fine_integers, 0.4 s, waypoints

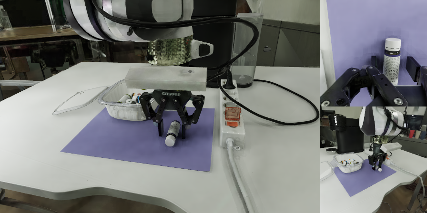R 484 -117 15, -1 0 -100, -6 100 0, 50. Camera 73 -233 301, 84 29 -45, 30 -95 -5
48385,-11717,1546,970,-31342,12,5040

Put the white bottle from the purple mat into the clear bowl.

48451,-11733,1538,1088,-31303,177,1002
